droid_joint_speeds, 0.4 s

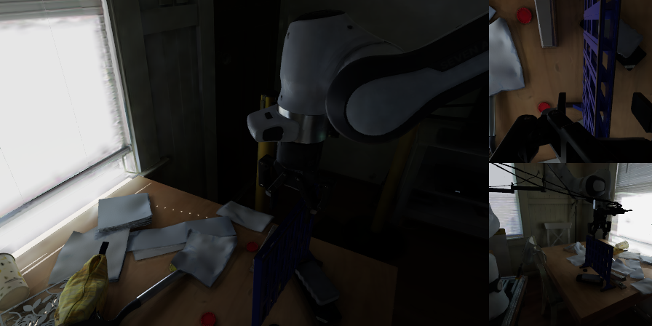R joints -7 7 28 -119 -6 126 -75, 536 197 253, 2 0 -100, -98 -18 -2, 69. Camera 286 593 643, 59 -62 -52, -72 -69 2

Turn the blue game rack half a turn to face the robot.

[0.01, -0.08, -0.01, 0.09, 0.04, -0.15, -0.03, 0.00]
